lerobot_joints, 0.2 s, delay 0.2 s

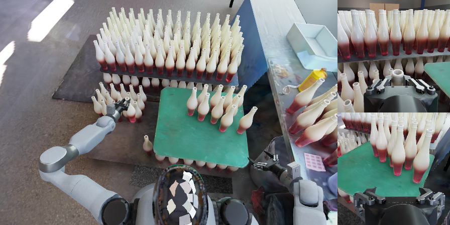R joints -144 50 113 122 58 -29 -45, 301 -457 507, 77 29 -57, 36 -93 2, 102. L joints 155 31 -95 -83 -96 -6 -6, 741 293 432, 90 -28 -34, -30 -95 1, 28. Camera -83 37 1473, 56 -2 -83, -1 -100 2
{"right_j1.pos": -144.2, "right_j2.pos": 50.0, "right_j3.pos": 112.5, "right_j4.pos": 122.4, "right_j5.pos": 57.6, "right_j6.pos": -28.6, "right_j7.pos": -45.5, "right_grip.pos": 100, "left_j1.pos": 155.1, "left_j2.pos": 31.4, "left_j3.pos": -94.6, "left_j4.pos": -83.3, "left_j5.pos": -95.9, "left_j6.pos": -6.0, "left_j7.pos": -5.8, "left_grip.pos": 27}

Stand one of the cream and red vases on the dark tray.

{"right_j1.pos": -144.2, "right_j2.pos": 50.0, "right_j3.pos": 112.5, "right_j4.pos": 122.4, "right_j5.pos": 57.6, "right_j6.pos": -28.6, "right_j7.pos": -45.5, "right_grip.pos": 100, "left_j1.pos": 159.1, "left_j2.pos": 35.3, "left_j3.pos": -90.3, "left_j4.pos": -77.1, "left_j5.pos": -97.7, "left_j6.pos": -13.5, "left_j7.pos": -4.1, "left_grip.pos": 0}
